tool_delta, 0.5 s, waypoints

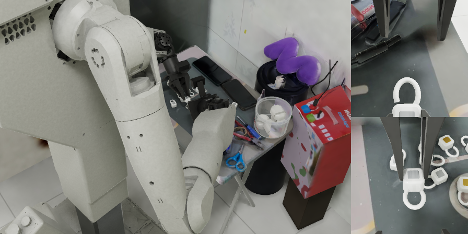R 66 1273 1221, -34 62 71, 90 0 43, 39. L 37 1294 1286, 40 52 -76, -88 -1 -47, 18. Base. Head 0 63. Camera 1381, 0 74 68, 100 0 0

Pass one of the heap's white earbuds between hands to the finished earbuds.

R499500501500500500501 L501500504497501503496 B500500500
